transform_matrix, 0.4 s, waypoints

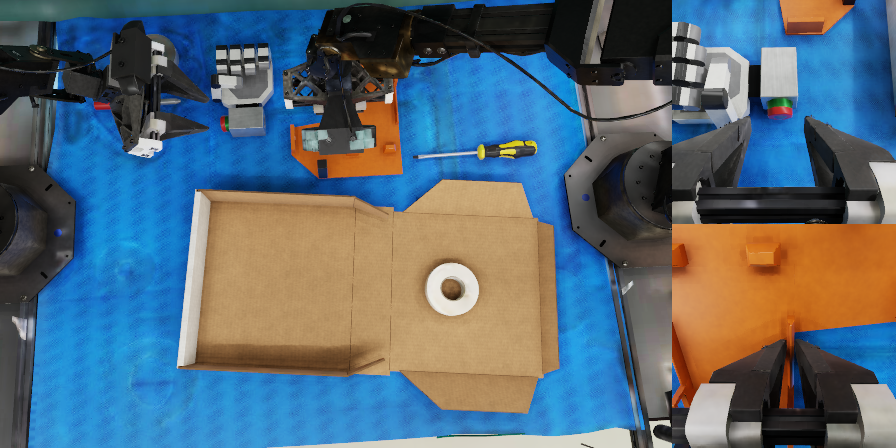R 169 -33 16, 0 -2 -100, 0 100 -2, 5. L 156 174 60, -1 -77 -64, -100 2 0, 36. Camera -170 -7 771, 20 -1 -98, -6 -100 0
right matrix: -1.000 0.003 0.004 0.169 0.003 1.000 -0.020 -0.033 -0.004 -0.020 -1.000 0.016; gripper: 0.005
left matrix: -0.013 -1.000 -0.009 0.156 -0.640 0.015 -0.768 0.174 0.768 -0.005 -0.640 0.060; gripper: 0.036

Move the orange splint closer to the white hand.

right matrix: -1.000 0.004 0.007 0.169 0.004 1.000 -0.014 -0.034 -0.007 -0.014 -1.000 0.016; gripper: 0.022
left matrix: -0.005 -1.000 -0.009 0.156 -0.650 0.010 -0.760 0.174 0.760 0.002 -0.650 0.060
